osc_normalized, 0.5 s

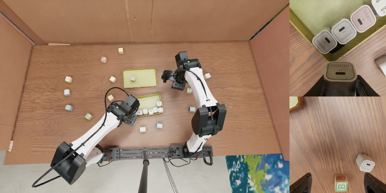R 384 -202 126, 8 3 -100, 96 -27 7, 60. L 197 83 90, 5 -10 -99, -50 -86 6, 29. Camera 65 1 932, 29 -1 -96, -4 -100 0

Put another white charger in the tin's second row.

[0.240, -0.264, -0.039, 0.027, 0.040, -0.275, -0.22, 0.164, 0.017, 0.006, 0.050, 0.015, -0.299, 0.61]
